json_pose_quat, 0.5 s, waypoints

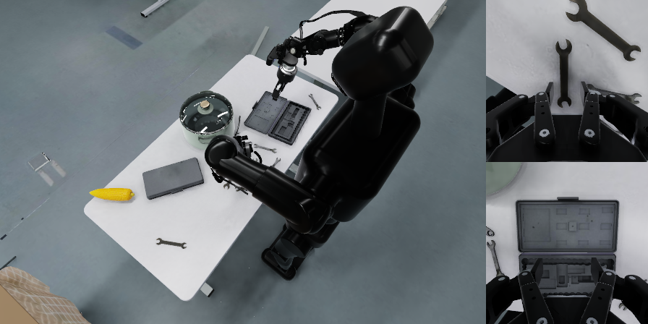R 435 -270 164, 17 4 -98, 22 -98 0, 65. L 282 100 36, -9 -11 -99, 74 -67 1, 42. Camera -53 507 1113, 34 -37 -86, -75 -66 -1
{"right": {"position": [0.435, -0.270, 0.164], "rotation": [0.010, -0.990, -0.110, -0.089], "gripper": 0.065}, "left": {"position": [0.282, 0.100, 0.036], "rotation": [0.032, 0.912, 0.403, -0.063], "gripper": 0.042}}

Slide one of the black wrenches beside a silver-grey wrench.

{"right": {"position": [0.435, -0.270, 0.165], "rotation": [0.010, -0.990, -0.109, -0.088], "gripper": 0.066}, "left": {"position": [0.279, 0.101, 0.010], "rotation": [0.030, 0.913, 0.403, -0.062]}}
